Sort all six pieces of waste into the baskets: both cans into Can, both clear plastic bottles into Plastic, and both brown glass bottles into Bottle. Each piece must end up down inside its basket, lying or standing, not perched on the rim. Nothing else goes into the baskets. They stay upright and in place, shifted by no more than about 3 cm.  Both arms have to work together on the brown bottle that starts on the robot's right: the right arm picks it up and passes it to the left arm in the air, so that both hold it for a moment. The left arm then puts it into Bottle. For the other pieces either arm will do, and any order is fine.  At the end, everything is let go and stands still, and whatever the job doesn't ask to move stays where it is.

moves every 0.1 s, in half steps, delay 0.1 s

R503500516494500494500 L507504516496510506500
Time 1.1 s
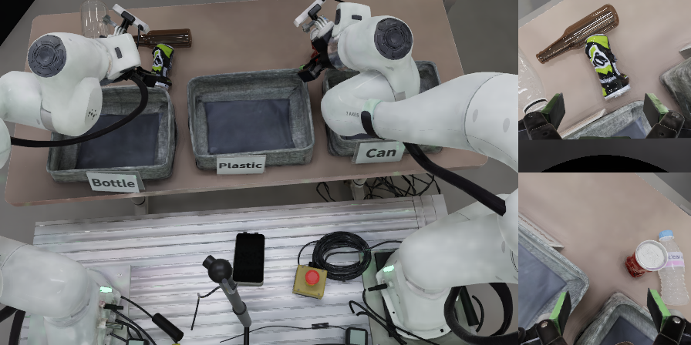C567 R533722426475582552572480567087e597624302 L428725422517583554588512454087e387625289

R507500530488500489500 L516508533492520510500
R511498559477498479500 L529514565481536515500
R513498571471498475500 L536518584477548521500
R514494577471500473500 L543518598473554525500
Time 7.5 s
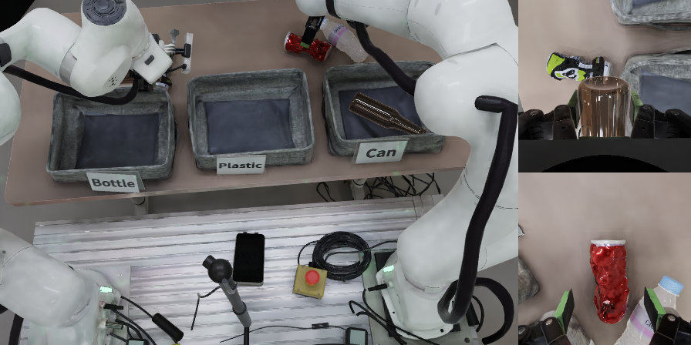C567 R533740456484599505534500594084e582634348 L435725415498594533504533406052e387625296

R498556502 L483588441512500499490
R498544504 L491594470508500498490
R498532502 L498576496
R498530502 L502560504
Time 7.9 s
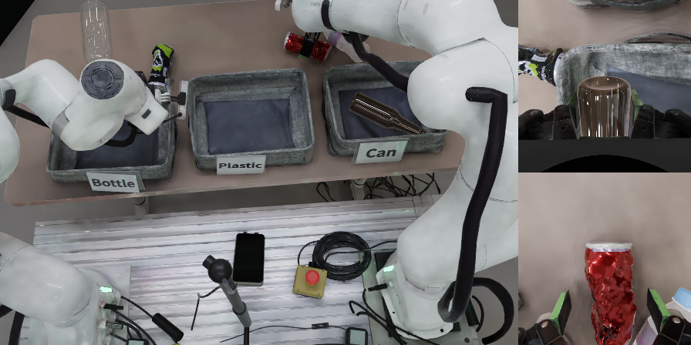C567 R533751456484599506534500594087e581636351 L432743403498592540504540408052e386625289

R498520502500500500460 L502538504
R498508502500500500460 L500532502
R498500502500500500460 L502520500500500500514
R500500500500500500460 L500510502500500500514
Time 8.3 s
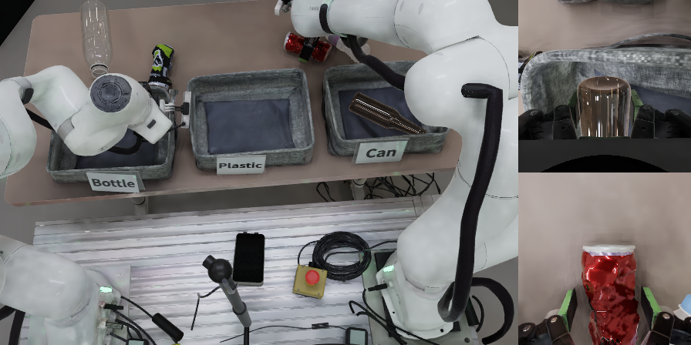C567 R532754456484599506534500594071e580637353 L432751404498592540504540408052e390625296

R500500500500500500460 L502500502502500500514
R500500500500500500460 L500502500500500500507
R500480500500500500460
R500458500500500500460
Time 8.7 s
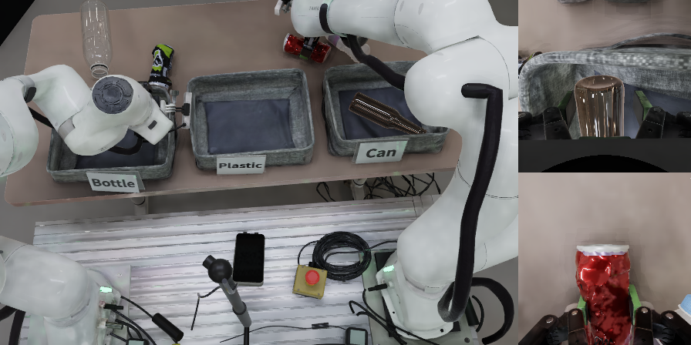C567 R532754456484599506534500594045e581637352 L432751404497591541504541409066e391625297

R500422500500500500460
R502406498500500500460
R502420498
R502442498
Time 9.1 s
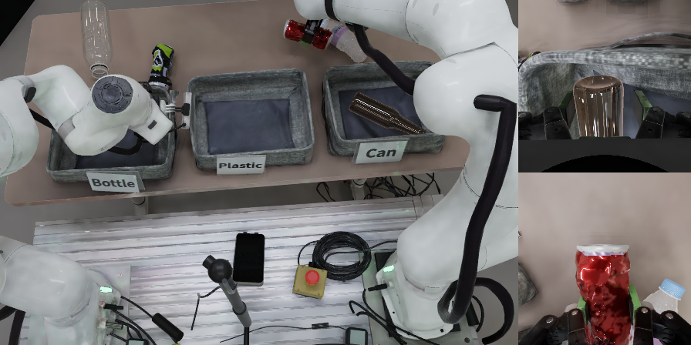C567 R532738456483598506534500594045e582634347 L432752404498591540504540409066e391625297

R502476502
R502494502
hold
hold
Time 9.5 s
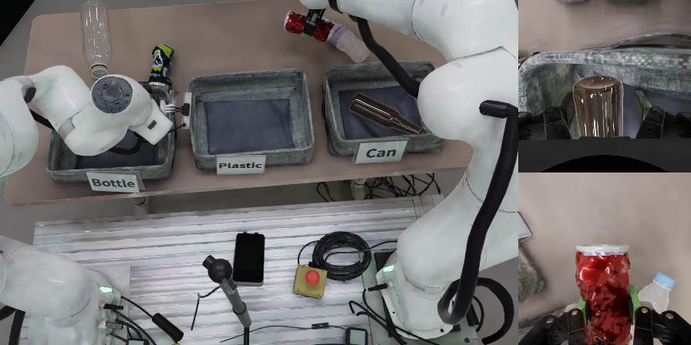C567 R532733456483598506534500594045e583633345 L432752404498592540504540409066e391625297

hold
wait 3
R514488491 L500478490
R529476481500502500490 L501456482
R560474457498506500490 L505426482489484487500
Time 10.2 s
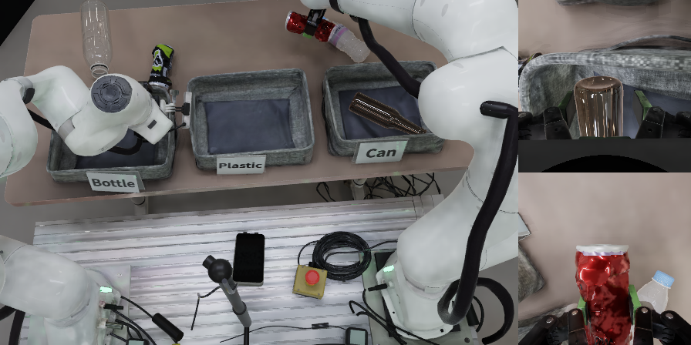C567 R534732456484598506534500594045e584632343 L433750403498592540504540409066e389625296

R581480440498508500490 L510416490475470477500
R597492428500508500490 L520408505463464468500
R600496427502508502490 L526402511460458466500
R600500425502510502490 L530400509458458462500
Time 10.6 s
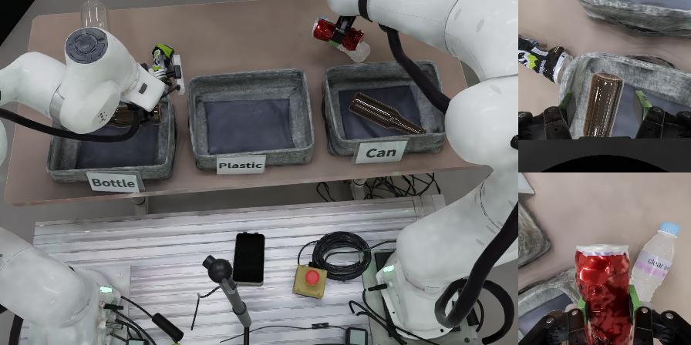C567 R552728444485599506540500592045e589626330 L435732402509597523532520407066e382625288

R600502427502510502490 L530404511458458462500
R597504428500508500490 L537418518458456462500
R599506429500508500490 L543424522458456464500
R597524430500508500490 L551436526458456464500
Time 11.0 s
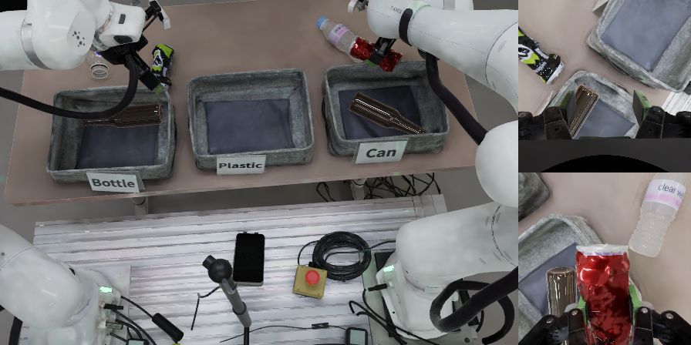C567 R573729429485599508547500588045e595624313 L442713405533594500561479424066e381625294

R595538430500508500490 L555440527460456464500
R568566449 L563454533460458462500
R546582468502504500490 L570460535460456462500
R517578489 L568474539462460466500
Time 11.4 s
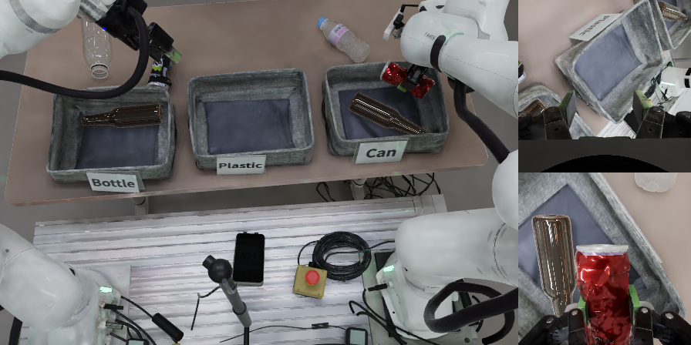C567 R591738417486599508552500586045e598624304 L454702411560579489570441459066e386625304

R504562498 L568480535467464468500
R496540502 L551488526477474477500
R496534500 L535494518485482485500
R500522500500500502517 L516494507492492494500
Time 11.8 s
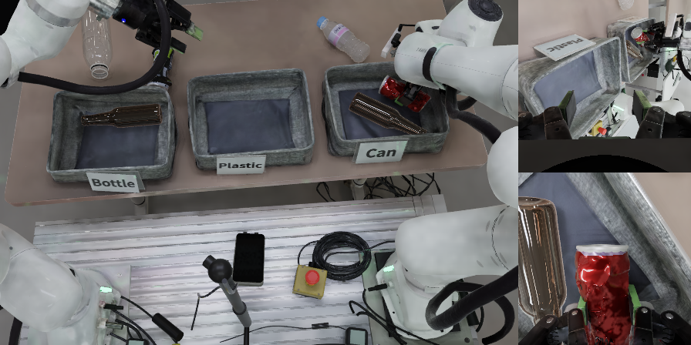C567 R592751416486599509553500585045e598624310 L467699418577563491562422490066e390626311

R498510502500500502517 L504496502
R498502502500498500517
R498500500500498500512
R500482498
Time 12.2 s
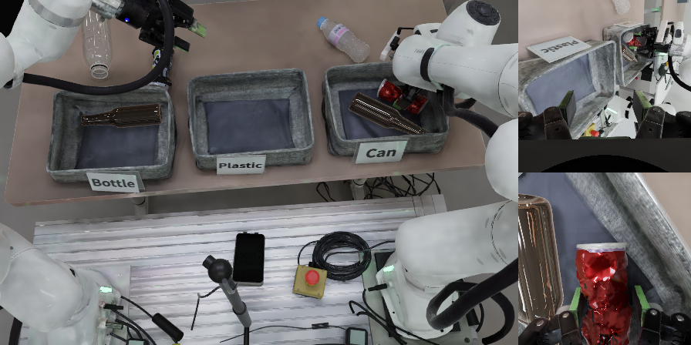C567 R592753416485599509552500585061e598624312 L468698419579561491561421493066e391626312

R500464498
R480450491498500498525
R461450484496498494525
R427458479493496488523
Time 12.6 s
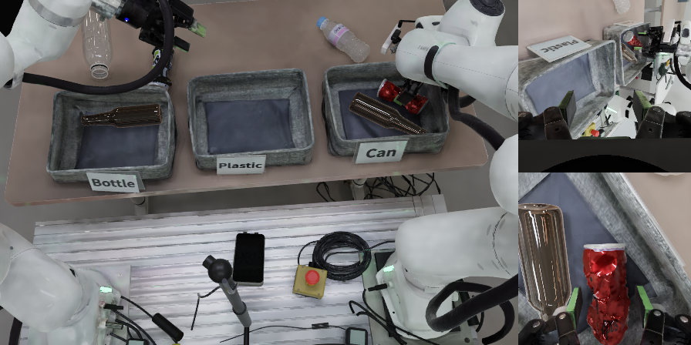C567 R589745416486599509552500586069e598624307 L468698419579561491561421493066e391626312

R409460476491496484514
R413466476491498484505
R427468479491498488500
R457478486492498492500
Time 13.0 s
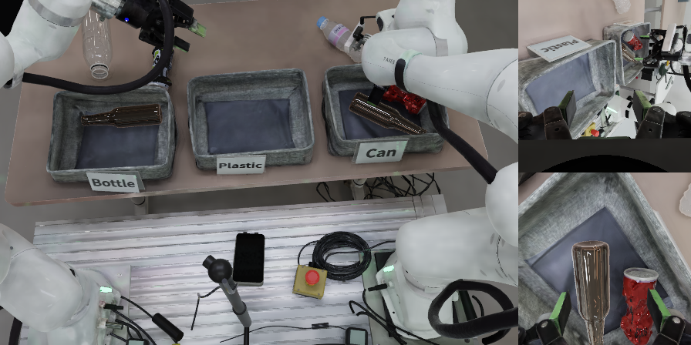C567 R572737411497600503549499587087e595624302 L468698419578561491561421493066e391626312

R468484493496500494500
R488498495
R496502496
hold
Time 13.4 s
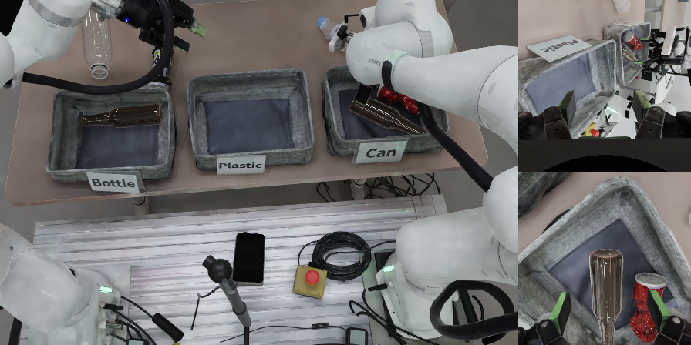C567 R566735410500600500549500587087e594624302 L468698419578561491561421493066e391626312

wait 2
R500516500
R498532500500502500500
R496554502500504500500
R496564502500506500500
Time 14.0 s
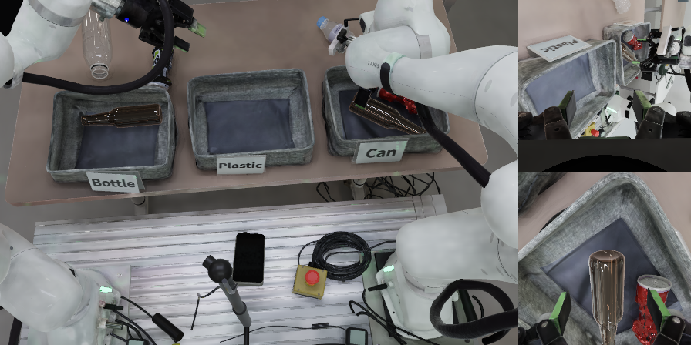C567 R566739409500600500550500587087e594624305 L468698419578561491561421493066e391626312

R496556502
R496544502502502500500
R496532500
R498530500
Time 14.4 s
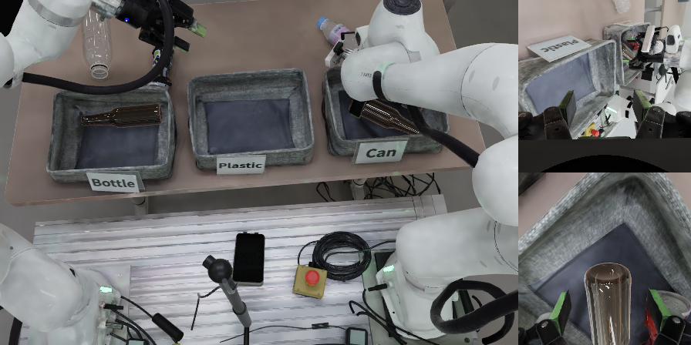C567 R566750409500600500552500585087e592624311 L468698419578561491561421493066e391626312

R500520502500502500460
R500510502500502500460
R500502502500500500460
R498500502500500500460
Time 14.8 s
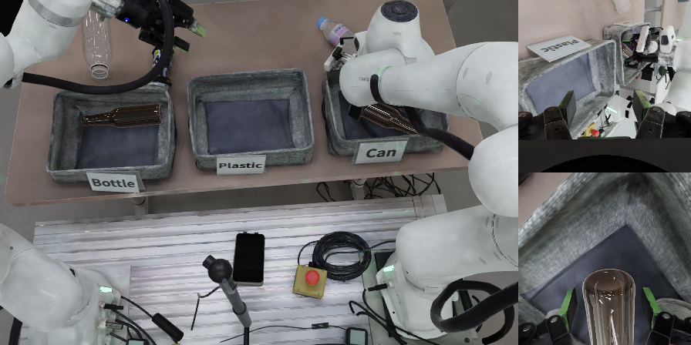C567 R566754409500600500553500585071e592624314 L468698419578561491561421493066e391626312

R498500502500500500460
R498500502500500500460
R498478500500500500460
R498458500500500500460
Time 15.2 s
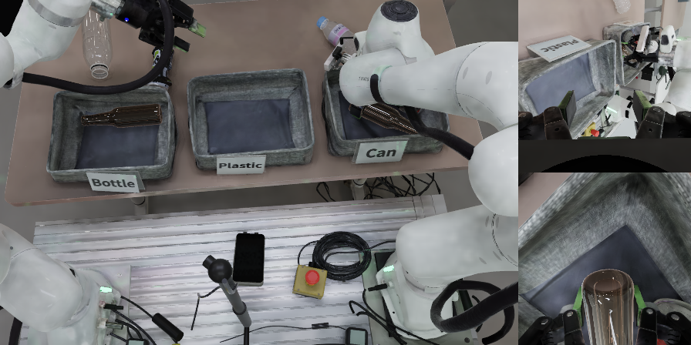C567 R566753410500600500553500585053e592624313 L468698419578561491561421493066e391626312

R500422498500500500460
R500404496
R500414498
R498436498
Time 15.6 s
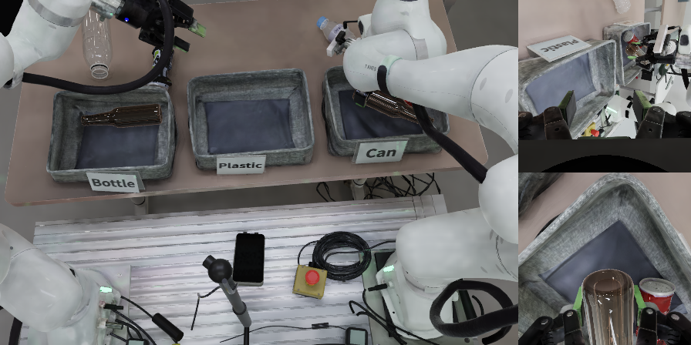C567 R566738410500600500553500585053e593624305 L468698419578561491561421493066e391626312

R498474498
R498492498
hold
hold
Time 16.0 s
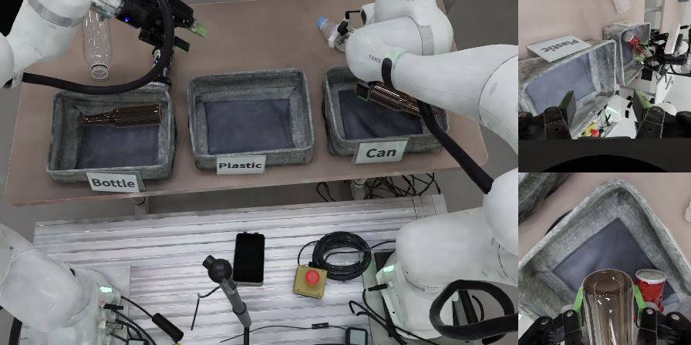C567 R566733410501600500553500585053e594624302 L468698419578561491561421493066e391626312

hold
hold
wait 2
R478490501498510508490
R454482502493520514490
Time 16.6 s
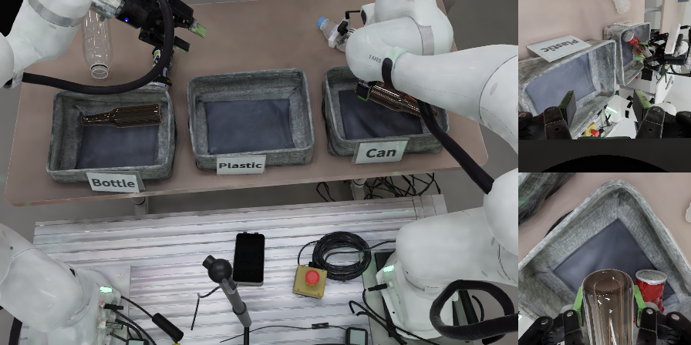C567 R565732410499600500554501584053e594624302 L468698419578561491561421493066e391626312

R416470504485534521490
R394464507481544527490
R375458512478550533490 L519502485500496498521
R375458508478552535490 L537504470498492494521
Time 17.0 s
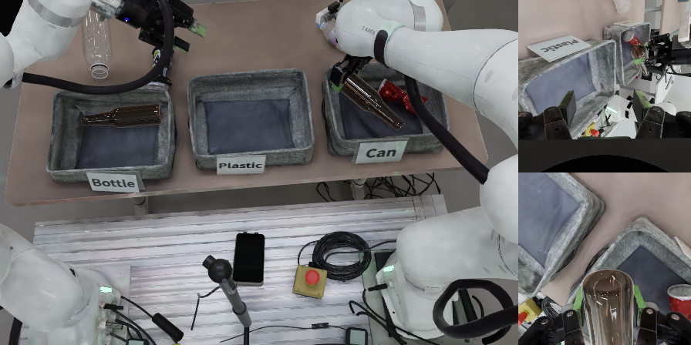C567 R546726411480598492573520565053e593624307 L468698418579561491561421493067e390626311

R373458508478552535490 L571506445499486486517
R373458508478554535490 L585506434501482482508
R381460510481550531490 L597514432501480482500
R391466509483546529490 L599516439501482482500
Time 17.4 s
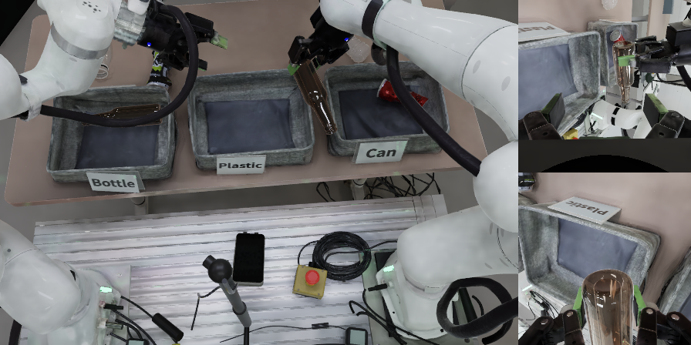C567 R520716413452587491583549527053e592624311 L483699407585553499553415500087e388625304

R422476506489532522490 L594528468501488488500
R448486504493520514490 L589534488502494494500
R480496503496510506490 L572534507
R494500502 L560528511
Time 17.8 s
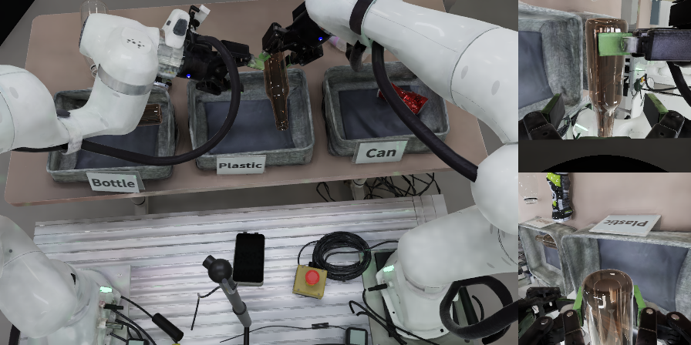C567 R505711414439579496579561506053e591624312 L502705399588548505548412503087e391625303

L542520510
L538516506
L524510505500498498460
L512504505500498498460
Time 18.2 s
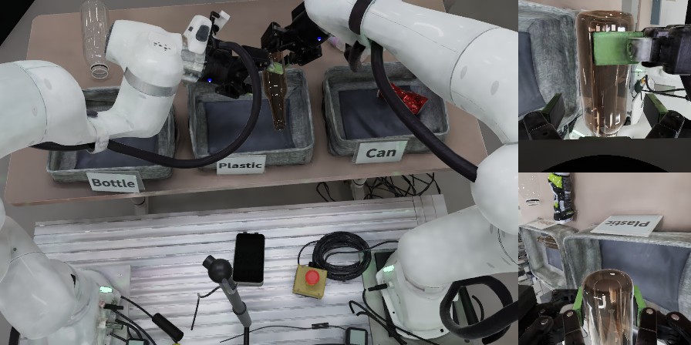C567 R505711414438579496579562505053e591624312 L510709400588547505547412503085e398626308

L502500504500500500460
L502500502500500500460
L502500502500500500460
L502500502500500500460
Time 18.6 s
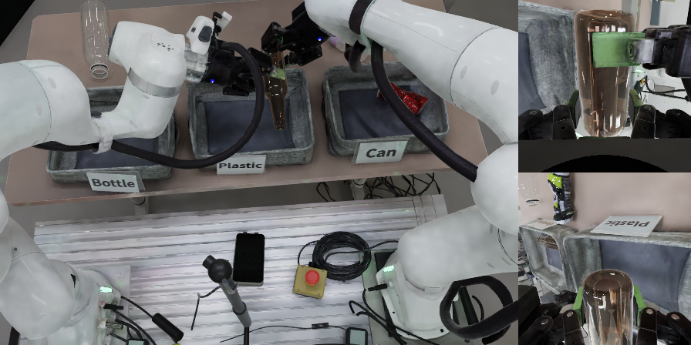C567 R505711414438579496579562505053e591624312 L511710400588547505547412503053e398626309

L502498502500500500460
L502498502500500500460
L502498502500500500460
hold
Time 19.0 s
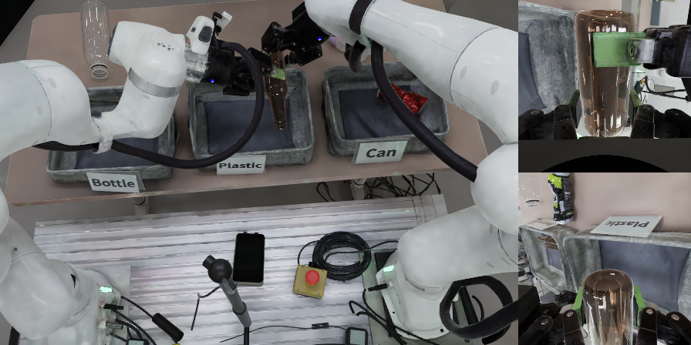C567 R505711414438579496579562505053e591624312 L511710400588547505547412503052e398626309

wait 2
R500498500500500500523
R500498500500500500523
R516478499498500500523
R532460501500500500516
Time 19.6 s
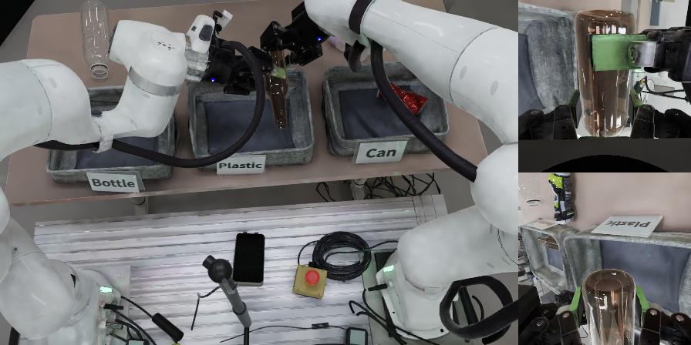C567 R505711414438579496578562505063e591624311 L511709401588547505547412503052e398626309

R555454513502496496519 L474494495500502502490
R561466521502492492511 L454484494502506504490
R570510549507482480510 L411484484513524517490
R575542572511472474500 L387496475523542529490
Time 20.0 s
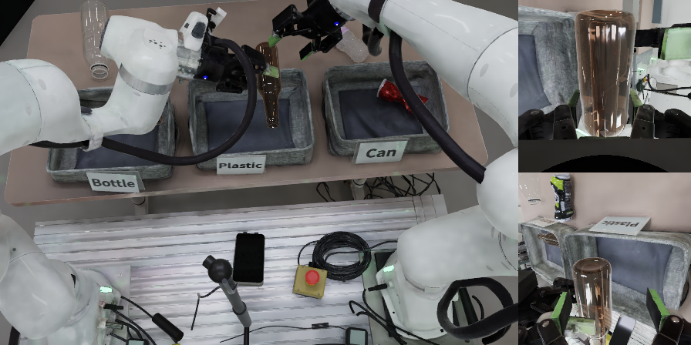C567 R515704417442581495581558510086e592624311 L505708400586550503550414498052e395626307

R580564588511466469500 L369502470524550537490
R584560590511464469500 L367500470526552539490
R588554590513466469500 L369500470528552541490
R586556588513466469500 L369502472528552541490
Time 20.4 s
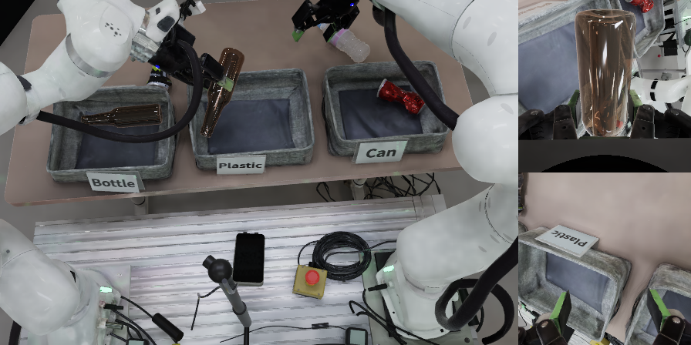C567 R531716434463592492585538536087e589626328 L478708395568572486563433460052e386625300

R588558588514466467500 L369502472528552539490
R588556592514466467500 L369500472528552539490
R582550584513468471500 L367504472528552539490
R574548578513470473500 L367510472530552539490
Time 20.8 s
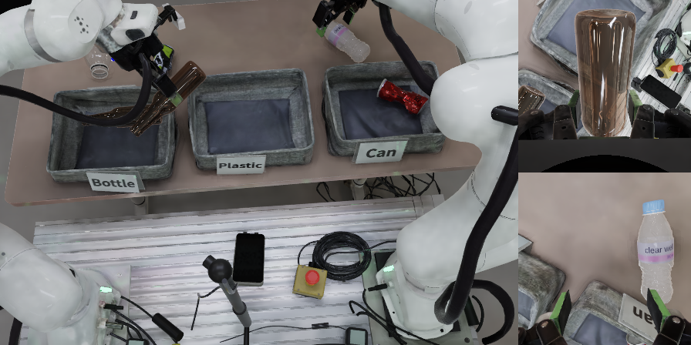C567 R548729452487599495579514560087e586631343 L450709389537592483555464425052e380625292

R556534555509480480500 L375536472528550537490
R540520538507488486500 L381558472526546535490
R523504517502494492500 L413594480521534527490
R514498507 L436614489517524519490
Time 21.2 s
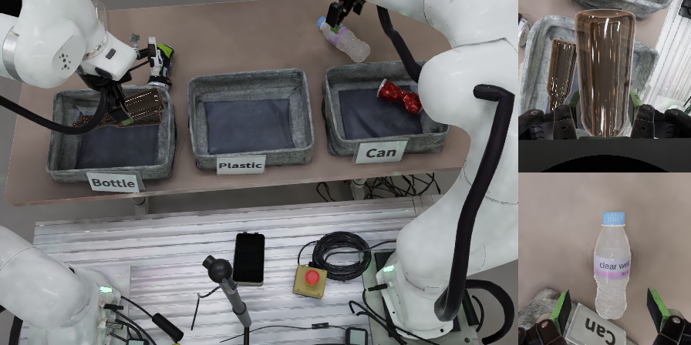C567 R557736462499600500570501571087e585635351 L425717384507600494530493405052e375627281

R508498500 L470624495510514508490
R508498502 L488620499504506504490
R510500500 L498592504
R506500500 L500570504
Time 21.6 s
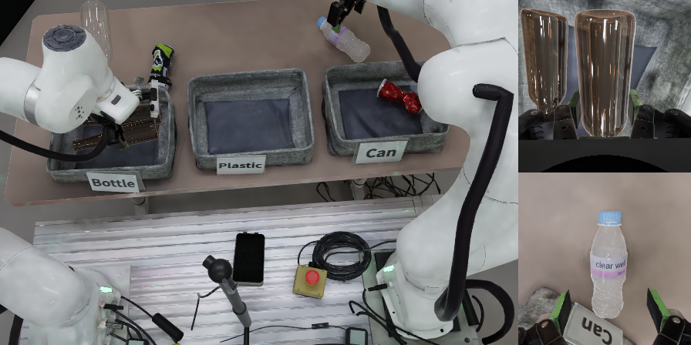C567 R557735463500600500570500571087e585635351 L419742383500600499522499402052e376627282

L498542502
L498538500
L498524500500500500514
L498512500500500500514
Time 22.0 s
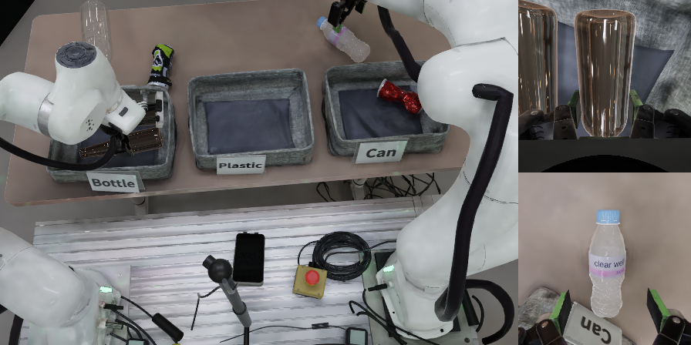C567 R558735463500600500570500571087e585635351 L419751383500600500522500402052e380626288

L498502498500502500514
L498502498500502500508
L500482498
L500460498
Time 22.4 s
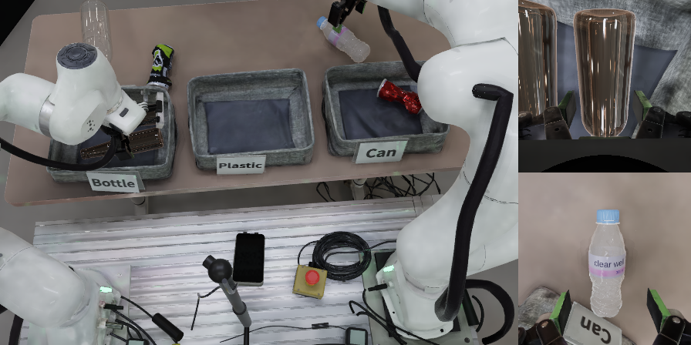C567 R558735463500600500570500571087e585635351 L419751384500600500522500402066e380626289

L491440520500484500500
L482438541500468500500
L468448575498454500521
L466456594498442500521
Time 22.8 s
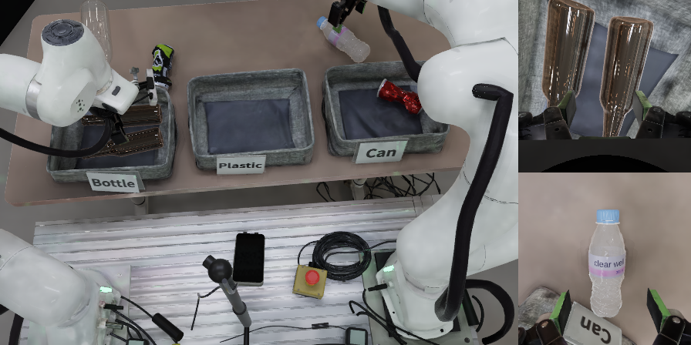C567 R558735463500600500570500571087e585635351 L416739390501600501538500408068e380626288

L461470610498440502517
L463480608498440502508
L463490608498440500500
L459492612498440500500
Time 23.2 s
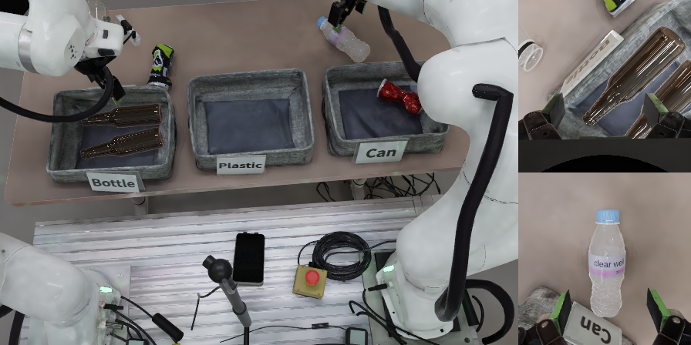C567 R558735463500600500570500571087e585635351 L408733413500600501576500435087e387625303

L461498612498442500500
L463500614498442500500
L463502612498442500500
L459500612498442500500
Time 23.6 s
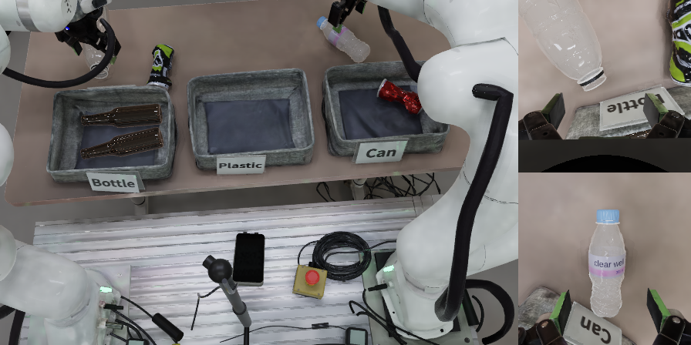C567 R558735463500600500570500571087e585635351 L399733437500600500597500475087e392629323

L465498602498448500500
L472500591498454500500
L481500561498468498500
L486500541500480498500
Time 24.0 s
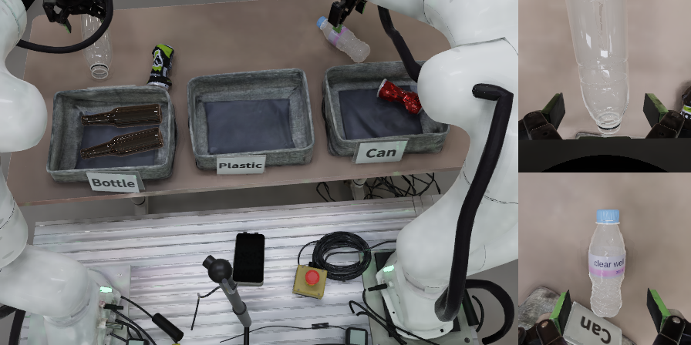C567 R558735463500600500570500571087e585635351 L391733458499600500599501512087e396637340

L495498516500490498500
L500500504
L502504496
hold
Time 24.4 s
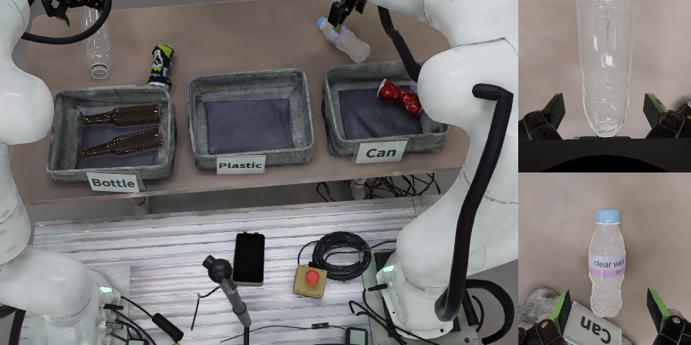C567 R558735463500600500570500571087e585635351 L390732461500600500598500519087e396640344

hold
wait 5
R498516500500504500500 L500516500
R496532502500510500500 L500532500
R496554504502508500500 L500554502
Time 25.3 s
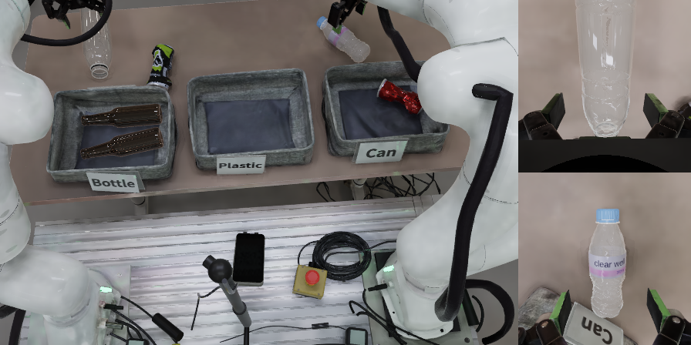C567 R558737463501600499572500569087e585636352 L390735461500600500598500519087e396640345

R496562504502506502500 L500562502
R498556502 L500554502
R498544502 L500544502
R498534502 L500532502
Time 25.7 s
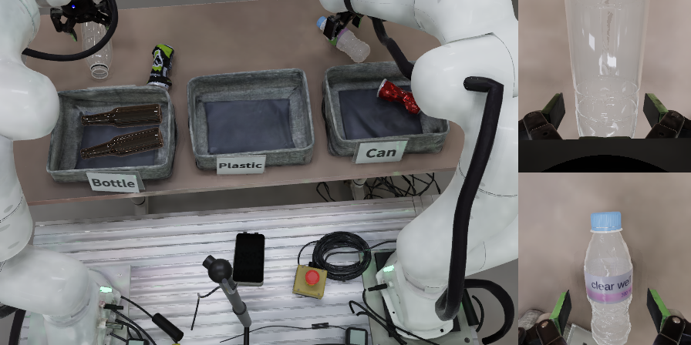C567 R557749463500600500575500566087e584638355 L390746461500600500598500519087e397643347

R498530502 L500532502
R498520502500498500460 L500520502500500500460
R498510502500498500460 L500508502500500500460
R500500502500500500460 L500500500500500500460
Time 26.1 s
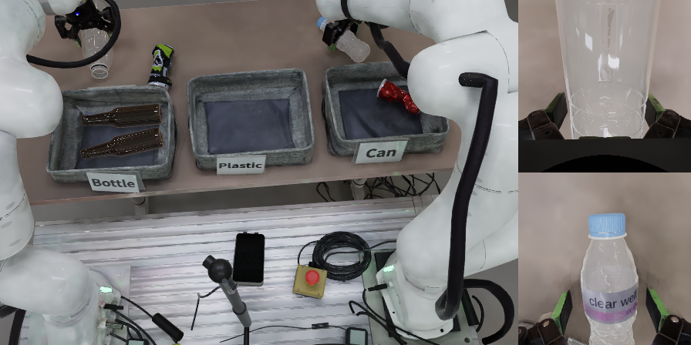C567 R557754463500600499574500567080e583640357 L390752461500600500598500519079e397644349

R500500502502500500460 L500500500500500500460
R500500502500500500460 L500500500500500500460
R500500502500500500460 L500500500500500500460
R500480500500500500460 L500478500
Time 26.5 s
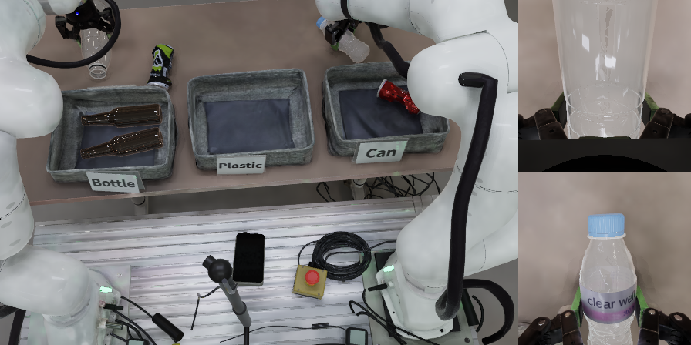C567 R557754463500600500574500567056e583639357 L390752461500600500598500519076e397644349

R500458500500500500460 L500456500
R500424498 L500422498
R500406498 L498408498
R500418500 L498420500
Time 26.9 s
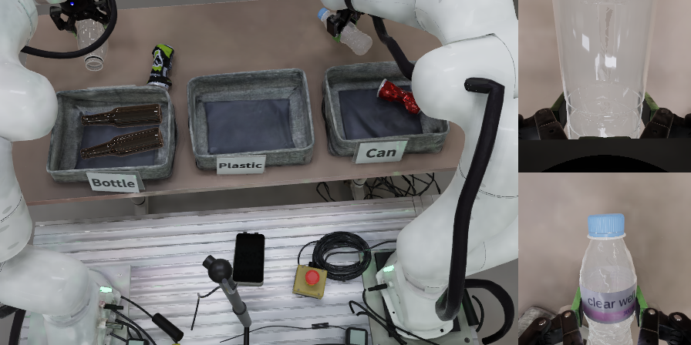C567 R557743463500600500574500567056e584637354 L390740461501600500598499519076e396642346

R500440500 L498440500
R500476500 L498474500
R500494500 L498492498
L498502498
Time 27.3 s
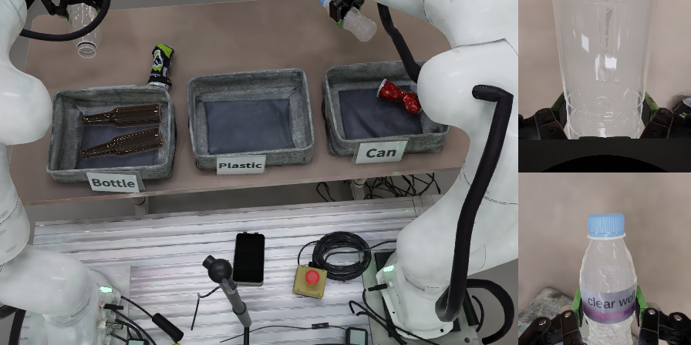C567 R557733463501600500574500567056e585635351 L390730461501600500598499519076e395640344

hold
hold
hold
hold
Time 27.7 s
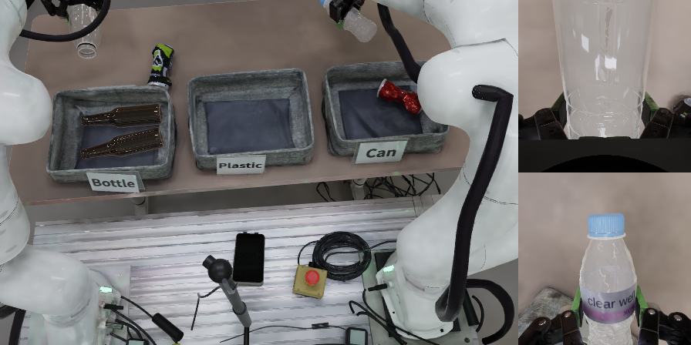C567 R557733463501600499574500567056e585635350 L390730461501600500598499519076e395640344

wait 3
R490484490504494500490
R481468481506488498490
R460444458510476496490
R448434448512470495490
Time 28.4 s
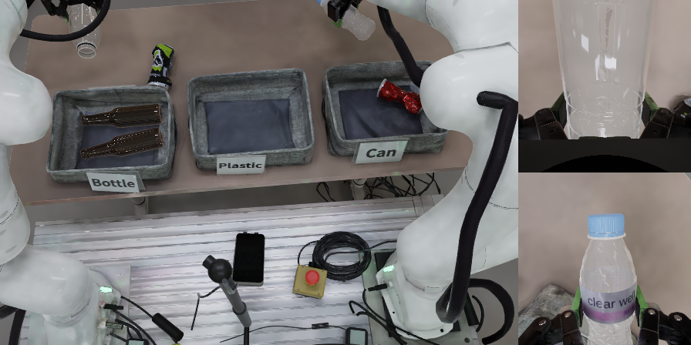C567 R554728461501600503569497572056e585633346 L390730461500600500598500519076e395640344

R433438433516466495490
R429448427518462493490
R422466418518462493490
R420474418516464493490
